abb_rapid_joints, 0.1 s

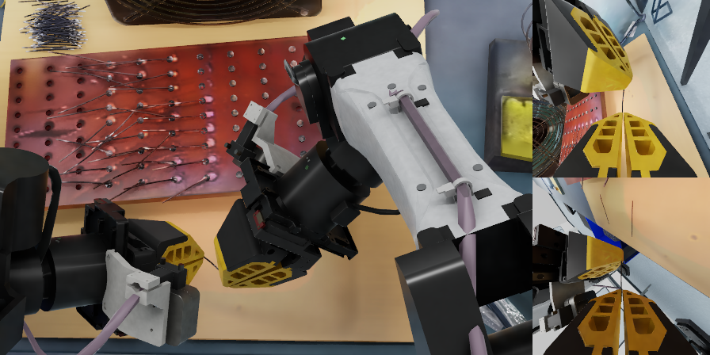R joints 20 117 83 -80 -55 -1, 239 5 108, -51 68 -52, -11 -65 -75, 0. L joints -15 78 32 -8 43 83, 257 47 82, 25 -77 -59, -84 13 -52, 0. Camera 94 -89 864, 29 9 -95, 3 -100 -8
T_ROB_R: MoveAbsJ [20.4,117.4,82.7,-80.4,-54.8,-0.7], vmax, fine, tool0;
T_ROB_R: g_MoveTo 0.0;
T_ROB_L: MoveAbsJ [-14.9,78.1,32.0,-7.8,43.3,83.0], vmax, fine, tool0;
T_ROB_L: g_MoveTo 0.0;

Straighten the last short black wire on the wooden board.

T_ROB_R: MoveAbsJ [20.0,119.1,84.2,-81.0,-56.0,-2.7], vmax, fine, tool0;
T_ROB_L: MoveAbsJ [-13.9,78.7,32.0,-8.1,42.1,84.9], vmax, fine, tool0;
